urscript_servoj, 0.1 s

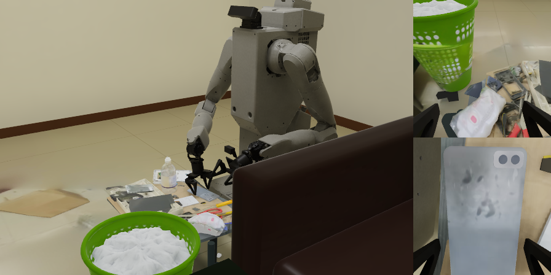R joints -6 -32 49 102 45 -34 72, 341 -50 18, -4 20 -98, 98 18 0, 90. L joints -32 3 3 -125 3 25 0, 443 240 221, 93 0 -37, -1 -100 -1, 89. Camera 1373 1485 967, -54 -77 -34, -82 57 0
servoj([-0.1030, -0.5520, 0.8620, 1.7860, 0.7917, -0.5958, 1.2530]) # right
rq_move(1) # right
servoj([-0.5522, 0.0495, 0.0449, -2.1811, 0.0554, 0.4416, 0.0071]) # left
rq_move(3) # left

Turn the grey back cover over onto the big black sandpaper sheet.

servoj([-0.0983, -0.5460, 0.8591, 1.7710, 0.7886, -0.5879, 1.2373]) # right
